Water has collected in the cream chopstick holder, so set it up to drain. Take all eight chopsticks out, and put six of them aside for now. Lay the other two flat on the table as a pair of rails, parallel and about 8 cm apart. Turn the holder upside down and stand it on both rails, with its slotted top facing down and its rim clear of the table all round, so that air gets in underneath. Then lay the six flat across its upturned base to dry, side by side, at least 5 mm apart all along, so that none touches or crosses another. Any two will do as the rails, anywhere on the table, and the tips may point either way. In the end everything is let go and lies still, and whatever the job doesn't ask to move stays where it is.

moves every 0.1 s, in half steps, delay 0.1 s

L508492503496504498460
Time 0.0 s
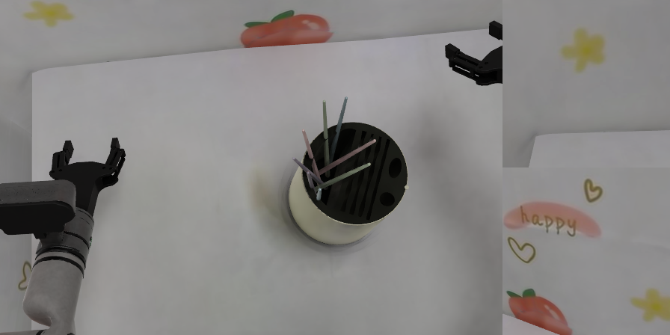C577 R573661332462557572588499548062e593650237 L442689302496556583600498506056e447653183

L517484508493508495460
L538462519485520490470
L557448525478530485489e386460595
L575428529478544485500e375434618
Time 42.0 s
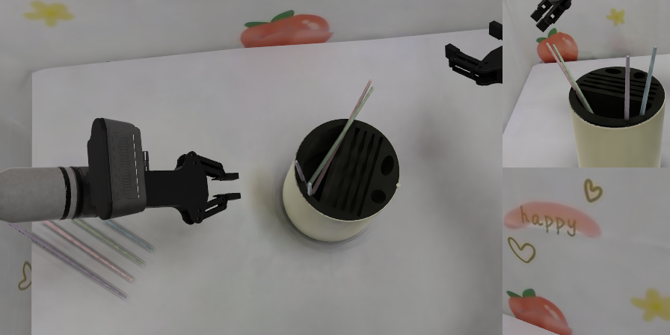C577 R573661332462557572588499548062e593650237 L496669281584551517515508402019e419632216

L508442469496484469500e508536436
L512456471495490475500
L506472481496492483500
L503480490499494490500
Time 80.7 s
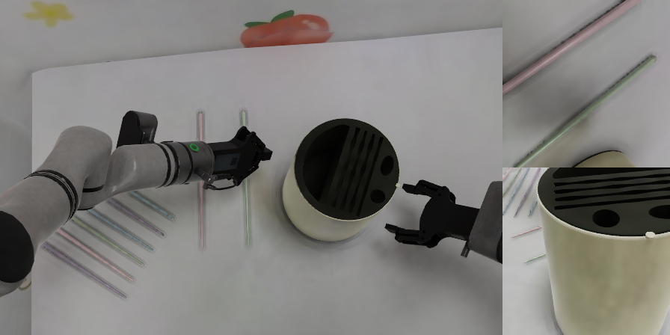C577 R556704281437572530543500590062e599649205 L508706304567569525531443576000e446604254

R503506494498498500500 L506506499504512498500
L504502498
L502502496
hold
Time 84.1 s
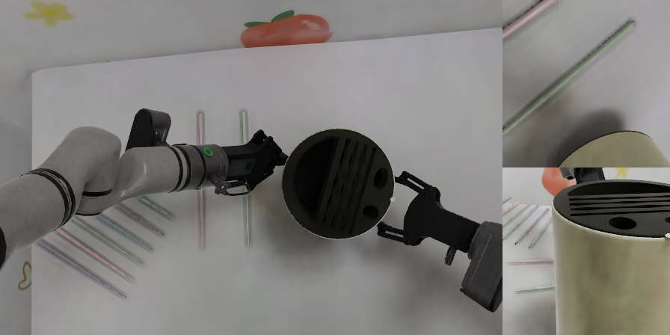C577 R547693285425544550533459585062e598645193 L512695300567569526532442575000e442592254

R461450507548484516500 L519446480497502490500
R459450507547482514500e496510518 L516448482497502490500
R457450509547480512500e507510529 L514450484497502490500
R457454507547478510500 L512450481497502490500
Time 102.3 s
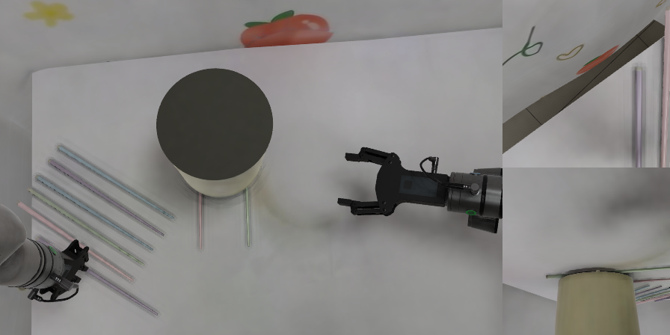C577 R535695291409536519481504402062e608646227 L434714255500600497551502586013e441578252

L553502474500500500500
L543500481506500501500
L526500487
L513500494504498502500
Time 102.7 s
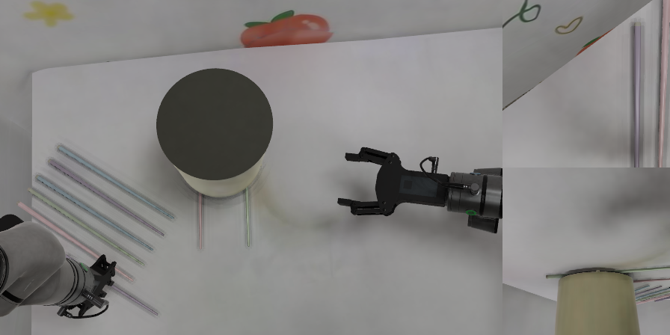C577 R535695291409536519481504402062e608646227 L444714250501600498551501586013e444577253

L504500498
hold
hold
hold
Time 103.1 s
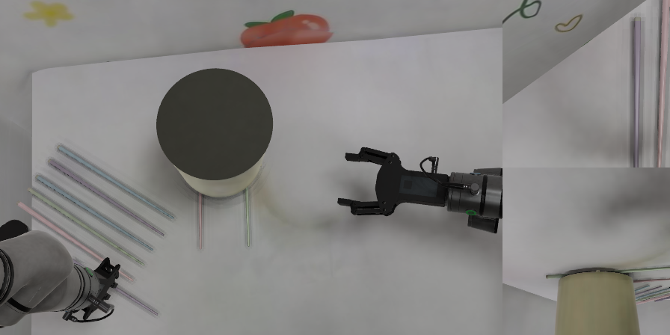C577 R535695291409536519481504402062e608646227 L444714250500600499550501586013e443579253

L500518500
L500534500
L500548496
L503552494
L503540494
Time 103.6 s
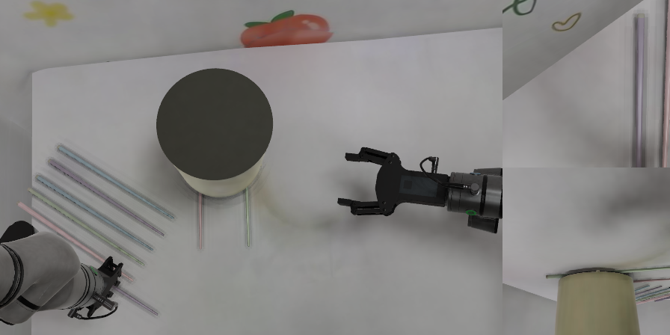C577 R535695291409536519481504402062e608646227 L444722251499600500550500587013e443584254

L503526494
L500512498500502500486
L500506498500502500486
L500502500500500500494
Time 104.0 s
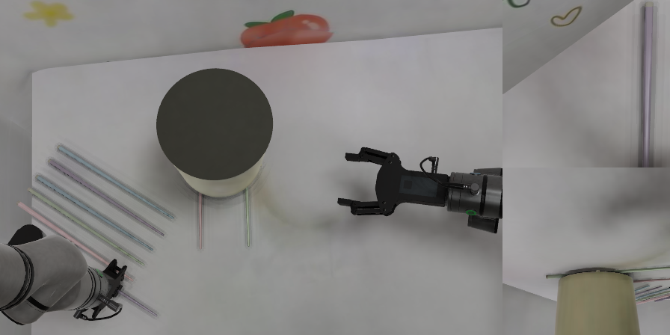C577 R535695291409536519481504402062e608646227 L444725250499600500550501586004e442588254

hold
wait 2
L502486500
L502470500
L508434517500506500497
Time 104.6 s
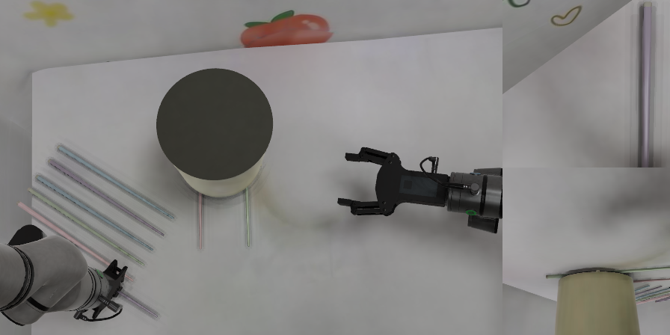C577 R535695291409536519481504402062e608646227 L445723250500600499551501586004e445584254

L516406534502512500497
L538390567504524498497
L550388585502530498497
L561388596502536500497
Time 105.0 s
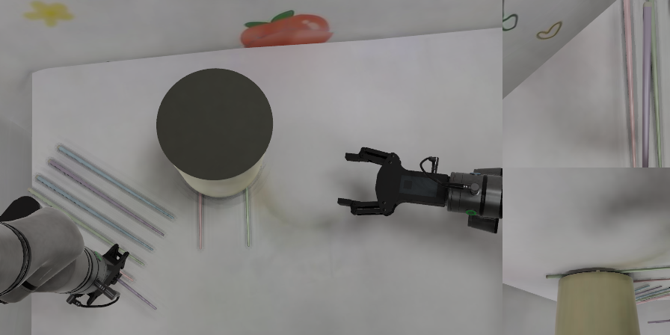C577 R535695291409536519481504402062e608646227 L452700263500600500564500576004e458567251

L562390590500538500497
L566394585500540500497
L569396583500540500497
L582406574500546500497
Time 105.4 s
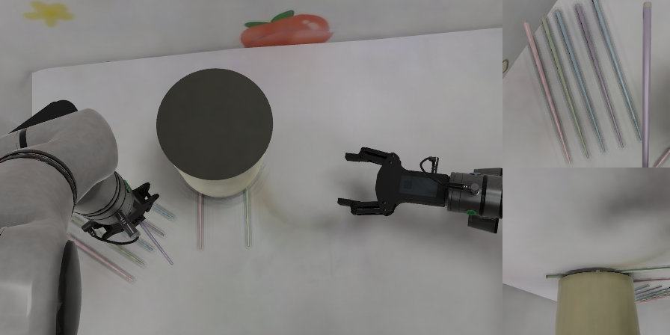C577 R535695291409536519481504402062e608646227 L464681279501600500581500559004e472558247

L588412571500550502497
L604440553498556502497
L614462538498560502497
L607488515498554502497
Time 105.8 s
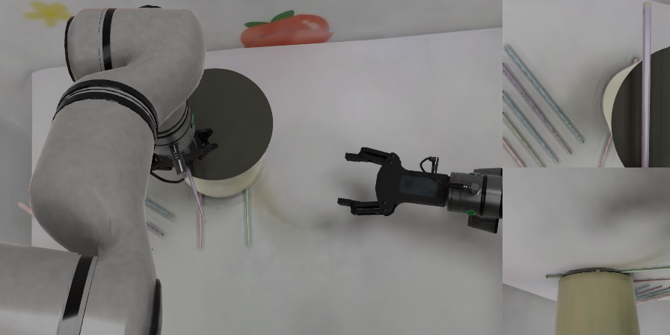C577 R535695291409536519481504402062e608646227 L488667292501600500598499519004e483560245

L596500510500548502497e559540499
L566526502498534502497e550546502
L550546500498522502497
L519544494498510502497
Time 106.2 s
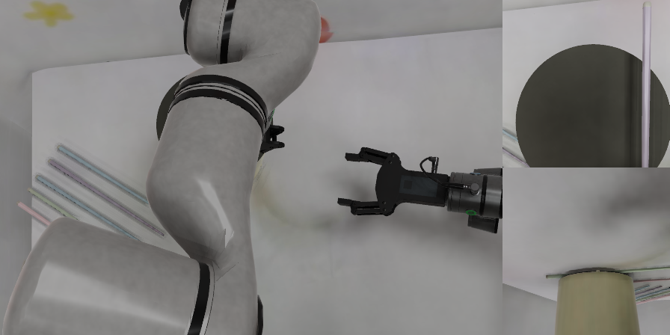C577 R535695291409536519481504402062e608646227 L500671294500600501600500498004e490566246

L505532495
L498514500500500500514
L500506498498500500511
L502500498500500500508
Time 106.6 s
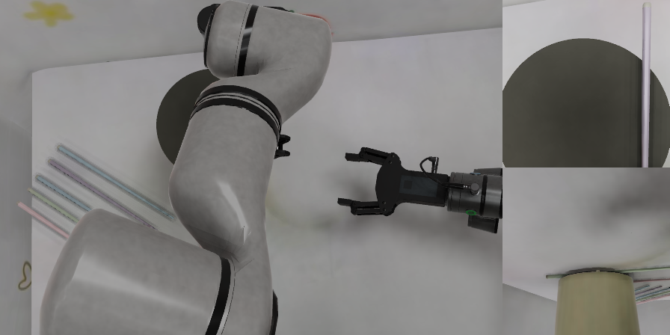C577 R535695291409536519481504402062e608646227 L501674294500600500600500496014e492569247

Le510504497
Le508504497
hold
hold
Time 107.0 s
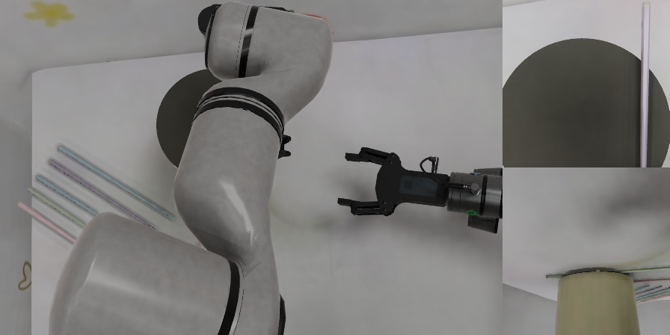C577 R535695291409536519481504402062e608646227 L502675293500600500600500496014e492570246

L496500502
hold
hold
hold
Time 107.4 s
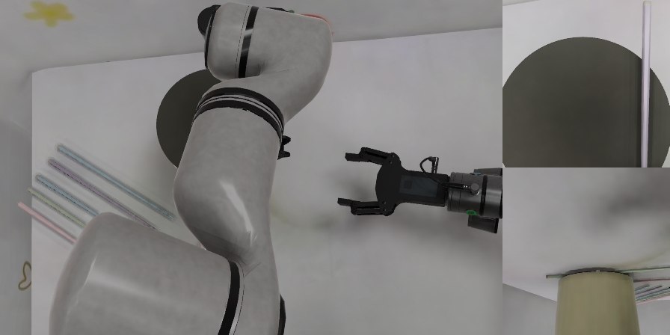C577 R535695291409536519481504402062e608646227 L501675293500600500600500496014e492570246

hold
L500488500
L498474500
L475460491500490500500
